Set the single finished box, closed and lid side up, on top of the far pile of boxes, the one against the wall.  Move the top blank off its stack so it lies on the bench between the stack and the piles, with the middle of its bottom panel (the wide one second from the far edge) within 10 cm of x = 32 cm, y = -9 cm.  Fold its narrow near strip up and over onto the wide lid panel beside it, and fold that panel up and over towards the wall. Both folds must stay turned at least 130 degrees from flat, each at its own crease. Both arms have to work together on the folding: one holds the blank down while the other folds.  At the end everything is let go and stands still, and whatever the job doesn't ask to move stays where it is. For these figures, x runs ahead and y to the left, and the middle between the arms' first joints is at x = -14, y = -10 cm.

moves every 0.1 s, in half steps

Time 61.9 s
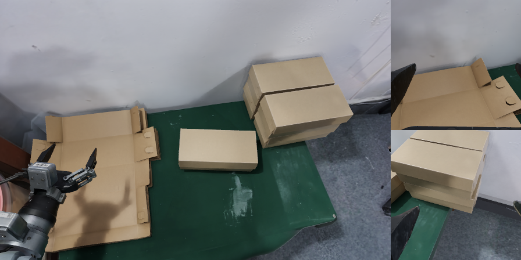C563 R627639319457554572585497553102e646614176 L429644315509528596600501491101e444653161

R480518501503492492460 L523510507497514506460
R457538502504484484460 L544518514494530511460
R441548502504480482460e514468504 L552528515494534513469e412444506
R441546502504480482463e515464506 L550530515494534511488e412440512
R442550498502480482475 L553534513490534511500
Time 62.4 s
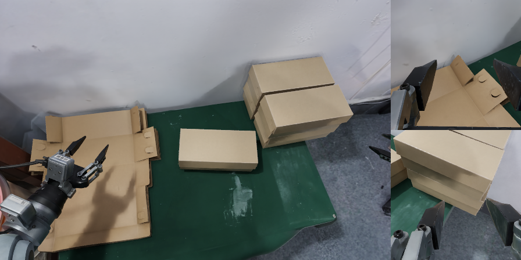C563 R617648320456557569575482563044e649610178 L441648319530533590593510465061e428643164

R442548498504480482487 L550530515492534513500
R441548500504480484500 L552526517494534513500
R441548500504480484500 L550526517492534513500
R441548500504480482500 L550526517492534513500e423444560
R442548498504480482500 L550526519494534513500e426440567
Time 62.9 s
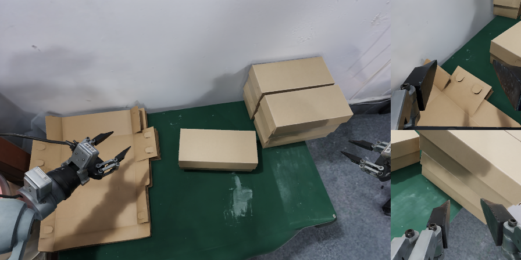C563 R604660321454561564559467573036e654607183 L455654323552543574576517437061e410632177

R440544498504480484500 L550528515494534513500
R439542500504480484500 L548526515494534511500
R433536501504480482500 L546528514492534511500
R429528502504480482500 L542530516492534513500
R423520504504480482500 L540530516494534515500
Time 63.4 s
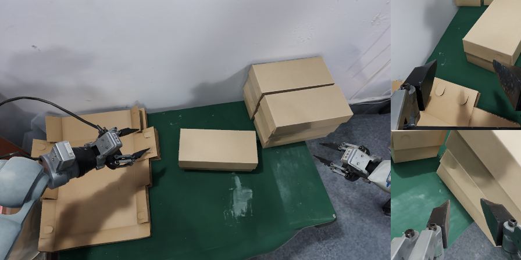C563 R589669322455566560540455580036e661604196 L468661326567553552550520416061e396619198

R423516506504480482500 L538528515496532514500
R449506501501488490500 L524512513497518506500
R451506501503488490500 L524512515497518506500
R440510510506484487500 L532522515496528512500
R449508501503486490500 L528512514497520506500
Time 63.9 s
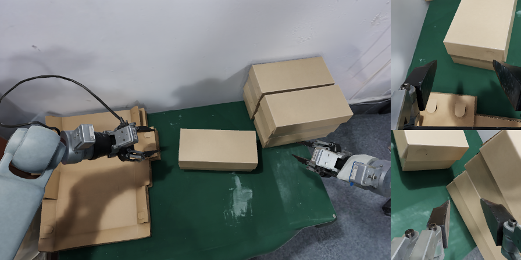C563 R575672324455569557524448582036e667600215 L476667328571561535528521406061e399629215

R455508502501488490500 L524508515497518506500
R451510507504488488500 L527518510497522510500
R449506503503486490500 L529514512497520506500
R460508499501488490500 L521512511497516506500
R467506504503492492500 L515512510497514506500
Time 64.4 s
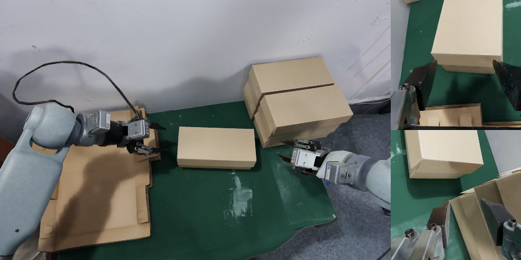C563 R565674326457572554511444582036e669596234 L482670330572566521510519402061e403634229

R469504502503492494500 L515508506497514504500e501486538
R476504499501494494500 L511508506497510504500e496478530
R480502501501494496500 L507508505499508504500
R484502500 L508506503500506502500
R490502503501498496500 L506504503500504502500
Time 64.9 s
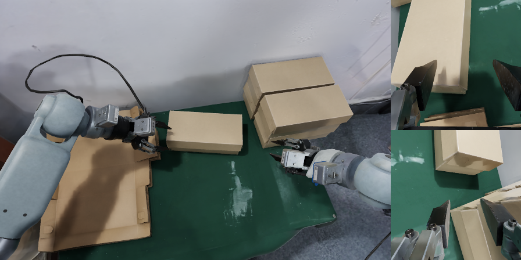C563 R559674326457573553505443582036e668593244 L485672331572568514502518402061e403632236

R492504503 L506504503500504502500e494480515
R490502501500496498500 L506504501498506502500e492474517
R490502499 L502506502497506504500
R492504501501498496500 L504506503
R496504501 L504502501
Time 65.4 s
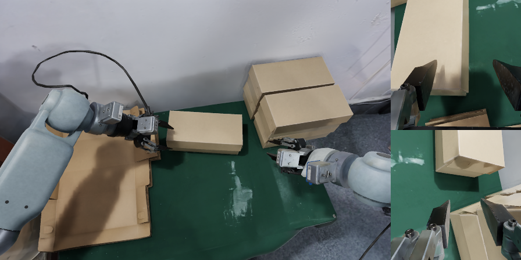C563 R557675326458574553502442582036e667591250 L486673332571569511498517402061e403629239

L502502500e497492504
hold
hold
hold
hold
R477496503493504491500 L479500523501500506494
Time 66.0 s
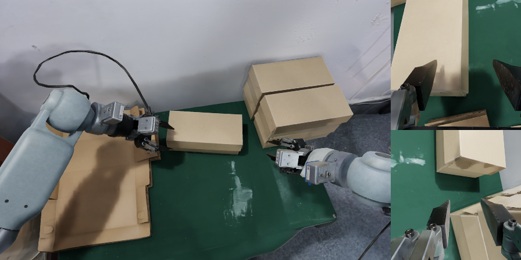C563 R557675326460575552503444583036e664587254 L486673332570570511498517402060e403628240

R455492508486510482500 L460502545500502514494
R448482511492504483500 L464500545500500512500
R474488525492510473500e348308649 L465504548500498512500e503470539
R467486534490512470500 L456512553500500516500e504464545
R468484528494506483500 L471506538501500510500
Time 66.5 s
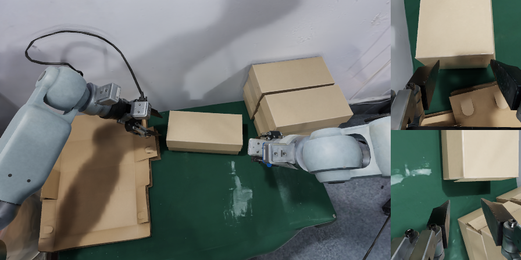C563 R546674328478587544502455589036e636555289 L476674344562578511495518402056e404623249

R485488550498502488500e417436529 L491522523499500506500
R505504563490508485500e412438524 L502542518
R506498561496508487500 L506532513500500502500e502490514
R508502562496508487500 L505536511499500504500e500486512
R509510564490508485500e418466521 L502546512501500506500
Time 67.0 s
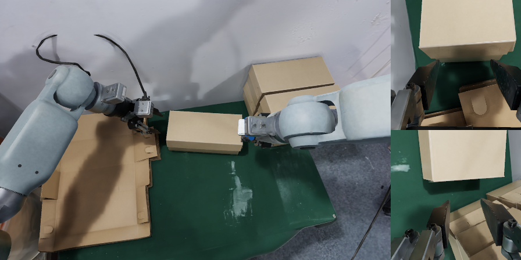C563 R546676340491592537502463593036e619545295 L476682349559580512495518402056e406622253

R503504555495506491500e422462510 L507536509
R503516535501504496500 L506540501
R504540515499502496500 L506550501
R499554506e446508527 L507562495e507508507
R496556501e438506524 L507562495e507508507
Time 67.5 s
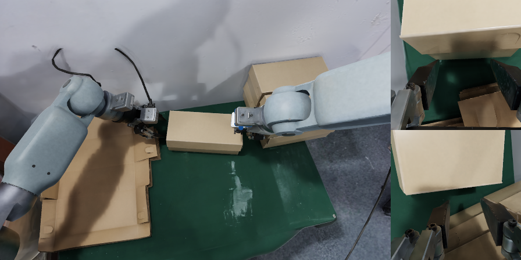C563 R545683346495593536502464593036e604543300 L477694350558580512495519402056e408624255

R494538501 L511544495
R490524501 L519526496
R479508503e453490504 L523512497
R474502500e446482499 L525506495
R483494506 L523502495
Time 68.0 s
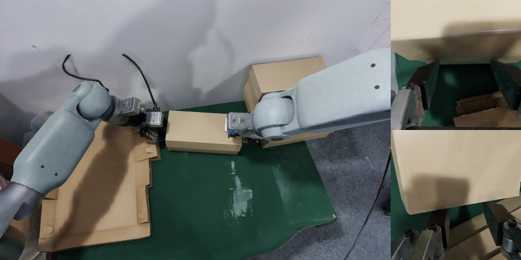C563 R543688346497594535502465594036e593542302 L480698350557581512496518402056e409626255

R483494506 L525500495
R483480504 L523486493
R484470502 L522474489
R482452502501494504500e496460469 L520454489500500498500
R484442502501494504500e499452462 L520438489
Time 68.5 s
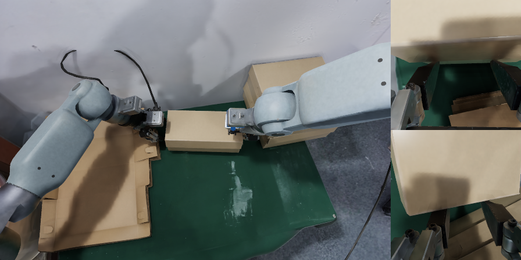C563 R542682346498594535501465594036e592538299 L480694348556582513498517401056e408624254

R486446502501494504500 L523440491501500496500
R488456500501494504500 L523448491
R488476500 L523468493e494484499
R486490500e493490493 L521480497e496488501
R486496498 L521490495
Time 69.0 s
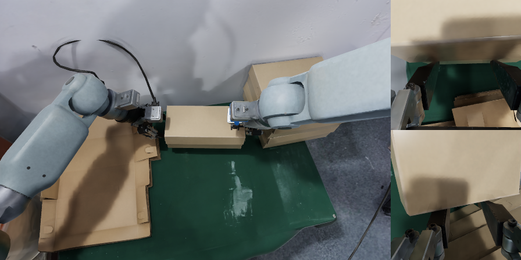C563 R543676346497593536500464593036e593532294 L480687348556582513499517401056e405621253

R486496498 L521490495
R486496500 L521490495
R484496500 L521490495
R484496500 L521490497
R484496500 L521490497
R484496500 L521490497
R484496500 L521490497
R484496500 L521492497
R484496500 L521492495
R484496500 L521492495
R484458502499496504500 L521452493501500492500
R485420504499492504500 L522414489501498490500
R485396510503492505500 L519390493504500488500
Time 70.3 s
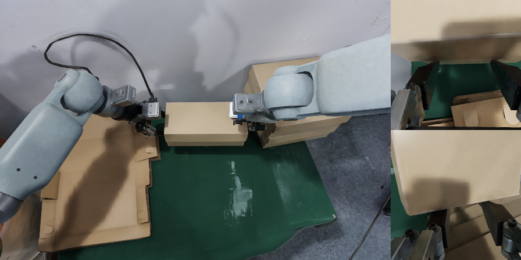C563 R543667346496594534498466594036e595527288 L481678346558580514502516401056e404618252

R483396508503492505500 L519392491504500488500
R481398505503490505500 L517394490504498488500
R483398506501492504500e507456430 L520394489504498488500
R487402508501492504500e505460434 L523396491504500488500
R492406513504490503500 L527400494503500490500
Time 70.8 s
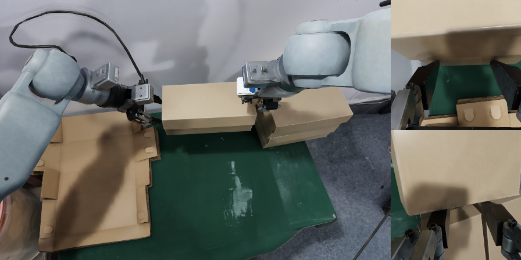C563 R543643348494594534492465593036e599517272 L481655344563575518508517402056e401613249

R513430522501492504500 L546420504503500490500
R530448530501492504500 L565440515503500490500
R522474519 L555468510501502492500e509484525
R524488519 L557480512503504494500e510486528
R535498523499494504500 L568488521503502494500
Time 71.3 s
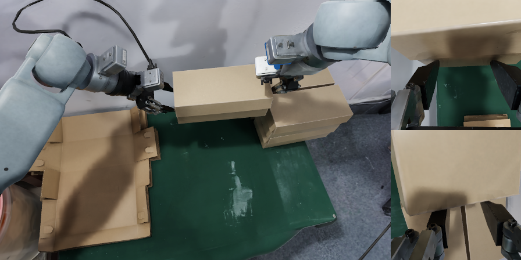C563 R552634355493593536489464592036e604515267 L491646349566572520511518402056e402610254

R545498528 L578488523501502494500
R543498528 L576488522501502494500
R546498531497496504500 L577488525501502494500
R545502528497494504500 L576490522501502494500
R545502528497494504500 L575488524501502494500
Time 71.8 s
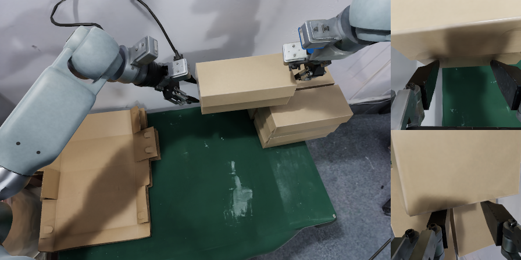C563 R568634364492593535487464592036e611518268 L506646356568570521513517402056e410612264

R547502529e539522511 L577488525501502494500
R545502528e539522511 L575488524503502494500
R543502528499496504500 L573490524503502494500
R544500530499494504500 L577490525501502494500e537494541
R543502528497496504500 L576488522501502494500e537490539
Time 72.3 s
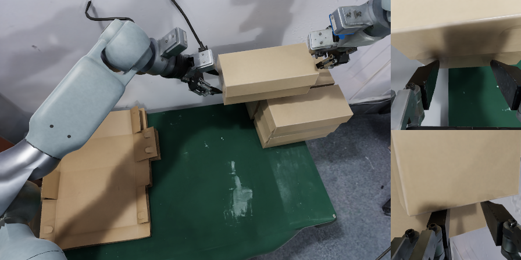C563 R583633373491593535485464592036e619523270 L522646364570568523515517403056e419614274

R543502528498496502500 L573488524503502494500
R547502529498494502500 L577488525501502494500
R545504526497496504500e530526514 L576488522501502494500
R547504529499496504500e532530515 L574488522501502494500
R544504532499494504500 L575490524501500494500
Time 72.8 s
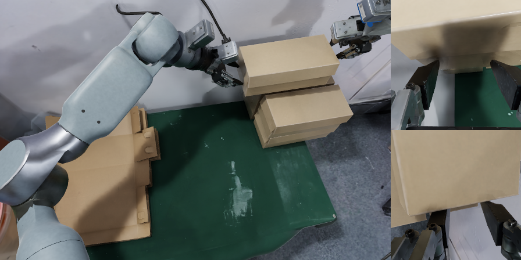C563 R598633381490593535483464592036e624528274 L537646372572566524517517403056e429614283

R537504527 L568490521
R533512523 L562496519
R528514520 L556498520503502496500e535488525
R522516515 L550498515e530486520
R513518510 L539502509
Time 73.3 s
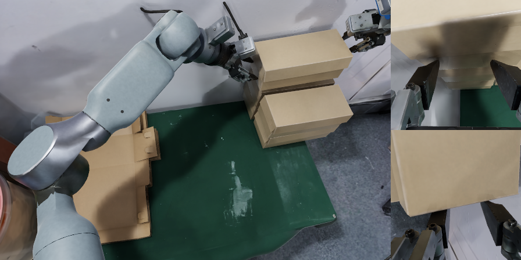C563 R608635388489593535482464591036e627533278 L548648378572565525518517403056e438613288

R507520505 L536504505
R504520503 L532504502
R496516501e511514508 L526502500
R492516499e511512506 L523502497e505488507
R486514496 L519504496e501486504
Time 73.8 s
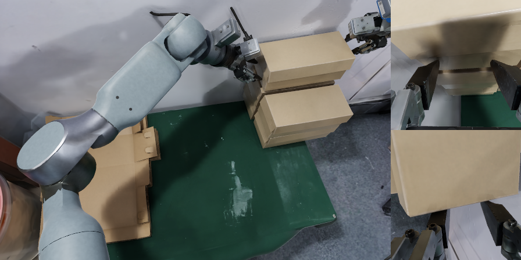C563 R612638390490593535483464592036e628536279 L551651379572564525518517403056e440613290

R484512496 L514502498
R484514496 L512500498
R484512496 L515500496
R485512494 L515502494
R483512494 L515504492
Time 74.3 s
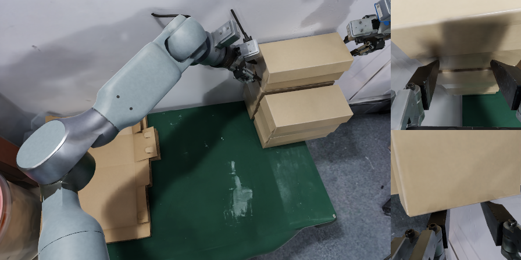C563 R612640390490593535483464592036e629536280 L551652380572564525518518403056e440612290

R483510494 L515502492e502492502
R483508494 L515500492e502490502
R481506491 L513500492
R481506493 L513500494
R481506493 L513500494
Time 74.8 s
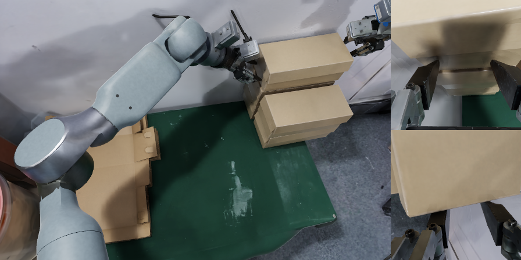C563 R612641390490593535483464592036e629537280 L551652380573564525518518403056e440611290

R481504493 L513500492
R481504493 L513498492
R481504493 L513498492
R481504493 L513500492
R481504493 L513500492
R481504493 L513498492
R481504493 L513498492
R481504493 L513500492
R491508495 L503502490
R501512496 L493506489
R516508498 L480506485
R530502500500496502500 L468504484
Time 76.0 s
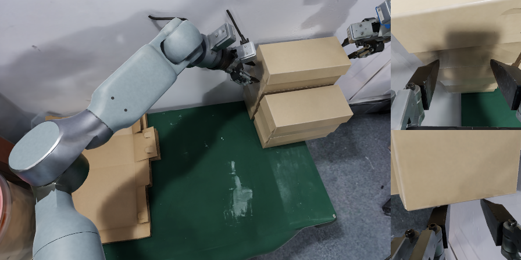C563 R613642390487593534481464591036e631538280 L548653378573563525517518403056e437612288

R536502485506490503500 L455500478498498498500
R533504468509486505500 L450494467499496496500
R519506448511480508500 L445492458499494496500
R512504441513474508500 L448490453499494496500
R505504448509480507500e561524438 L463492461499496496500
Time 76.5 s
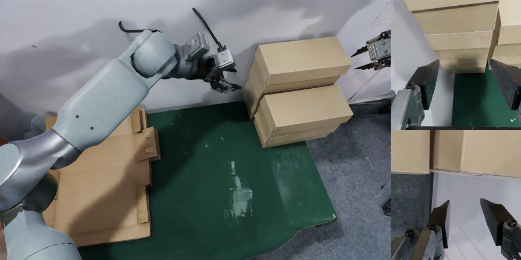C563 R620644380477589540468455583036e643541268 L534651370574562528523516404056e423613278

R505504450509482509500e559534437 L463492461499496496500e453494459
R499502445513476510500 L454492455499494496500e446490450
R503504452511480508500 L455496462498494498500
R484504453511480510500 L462500456498494498500
R471502450513478510500 L456502450499494496500
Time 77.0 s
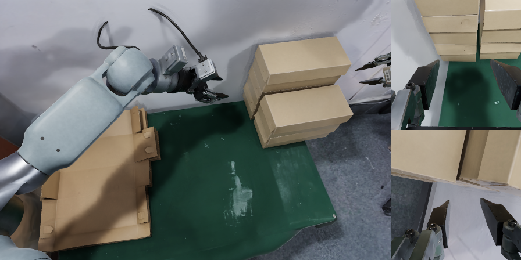C563 R619645369463583543457444571036e655549253 L522650361574559532530514406056e411612266

R467506447511478508500e542550441 L454504451499494496500
R456504452511480508500e535548448 L458506450499494496500
R442500454511480510500 L459506446499494496500e458488436
R436502451511478510500 L455510445499494496500e459484432
R458502466507486505500 L473510462
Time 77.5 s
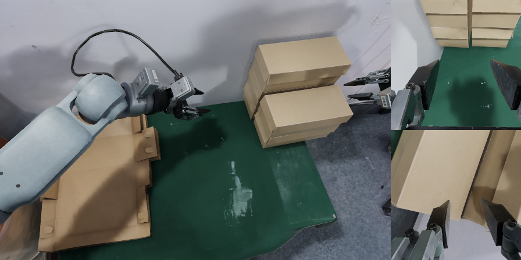C563 R608646357451576543450435557036e662557242 L510651350574557536536512408056e400611249

R460504464505486505500 L475510460498496500500
R449502459509482505500e510516473 L466510453496494497500
R440506449511480508500e510518471 L455512447497492495500
R455504464507486507500 L473506464
R458504464505486505500 L473508460498496498500
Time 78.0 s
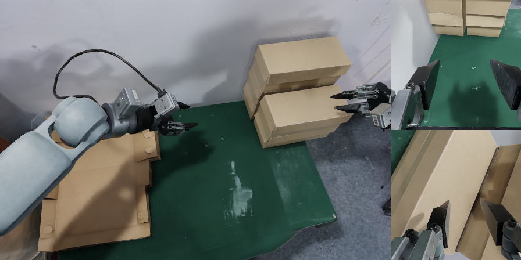C563 R597647348442570541446428545036e663560236 L501653340573556539541510409056e395608235

R449504457509480505500 L464506453499494496500
R439506447511478508500 L453512447499492496500
R456504464507486505500 L471508464
R456504464505486505500 L471508462498496498500
R447504456509482507500 L464508453499494496500
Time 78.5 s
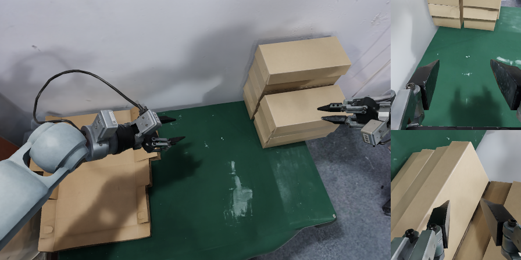C563 R585647339433563538444423530036e664561233 L491654330572554543547508412056e392603220

R439506447509478507500 L453514447496492497500
R457506462505486505500e498496502 L473512462
R456504468505488505500e497494506 L477510465498498498500
R449510459507484505500 L469510457499496496500
R436510451509480507500 L458516452496494497500
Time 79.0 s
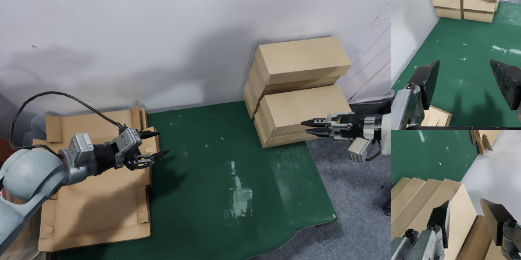C563 R573649329424557532445418515036e664562234 L481656320571552547551506415056e391596206

R458508466505488505500 L477512465
R457510474504492503500e500502512 L487508474496498497500
R445518472504492503500e501508520 L489506476496498497500
R431522460502490502500 L483508474498496498500
R453514471502494502500 L493506481
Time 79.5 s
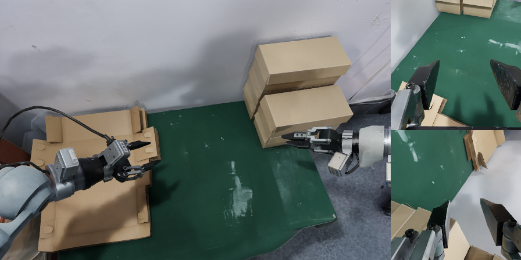C563 R560653322421554528446416509036e665566237 L476657315571552548554505416056e392590198

R453514475502494502500 L496508483
R445524476 L496504485
R430526466502494502500 L492504483498498500500
R451514475502494502500 L496504487
R453514475 L498504488
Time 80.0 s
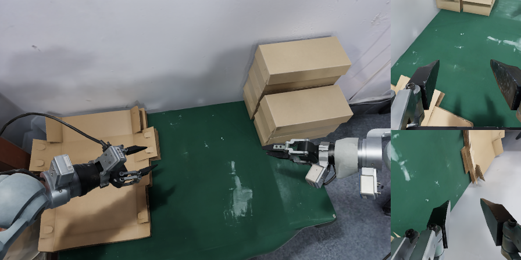C563 R548658317420553527446416506036e667577241 L474657312570552549555504417056e393588194

R444522478504496501500 L496504485498498498500
R430524466504494503500 L494506483
R453514477 L496506487
R453512477499496504500 L496504487
R445520476502494502500 L496504483498498498500
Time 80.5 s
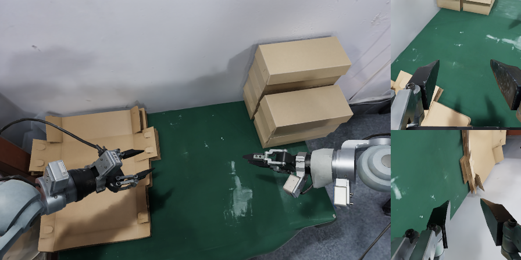C563 R535664311419552526447415503036e668594245 L472658309570551550556504417056e393586192

R432522468502494502500 L494506483
R453516477 L498506488
R453514477502496502500e486580502 L496504487
R445522476502496502500e478602501 L494504483498498498500
R433522471501496504500 L492506483
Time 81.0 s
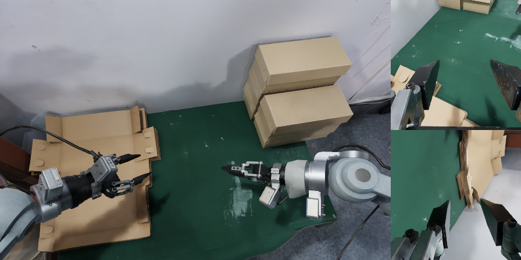C563 R522670306417551524447415499036e664617248 L470658307570551551558503418056e394583189

R456514480 L498506488
R455514478500496502500 L498504488
R445520476502496502500 L496504483
R433522473501496504500 L492506483498498500500e505478493
R456518482 L496506487e505482497
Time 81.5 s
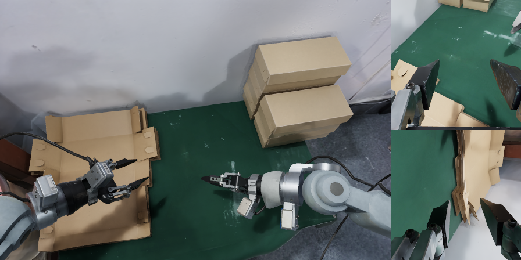C563 R508674300416549522449414497036e655635249 L468659304569551551559502419056e396580187

R456518482502496500500 L498504488
R446524481 L496502487498498498500
R435524471500496502500e444576496 L494502485
R456516480e461550493 L498504488
R458520480500496502500 L498504488
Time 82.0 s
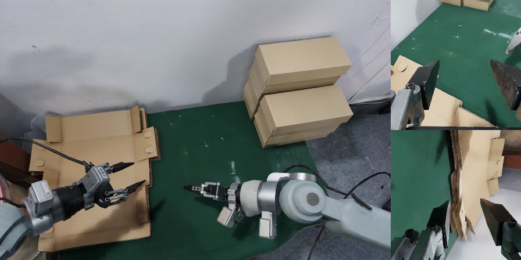C563 R496679295415548520450414495036e645649249 L467659302569550552560501420056e397577185

R446526479 L496504485498498498500
R435530473502496500500 L492504483
R460516482 L498504488
R463520487 L499504492
R455526488 L501504492
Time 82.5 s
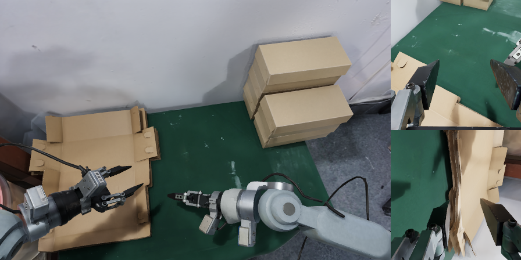C563 R484685291414548520450414492036e635659250 L465659300569550553561501421056e397576183

R452528483500498502500 L499504492
R465524489 L501504494
R473522492e471522490 L503502496
R476516495e473520490 L503502496
R481514493 L501502496
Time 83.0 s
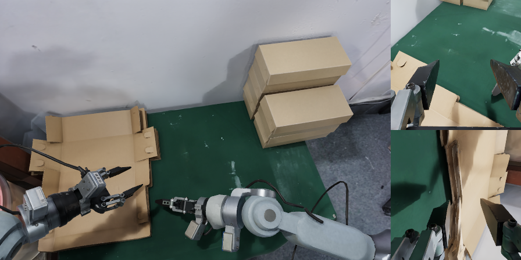C563 R476690288414547519451413492036e628664248 L465659299569550553561501421056e398575183

R486512496 L503502496
R489510494 L503502496
R492508497
R492506499
R490506499
